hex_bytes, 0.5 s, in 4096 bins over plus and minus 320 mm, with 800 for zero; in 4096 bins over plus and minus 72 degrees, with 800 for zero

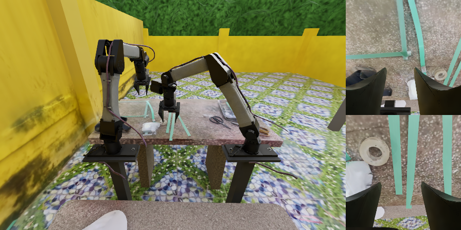R -20 422 719, 3 98 21, 100 -1 -7, 67. L -194 319 890, 0 95 32, 100 1 -1, 46. Camera 469, 0 48 88, 100 0 0

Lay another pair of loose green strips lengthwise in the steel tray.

7D582C8857FA7FD7FF384800800800800800800786
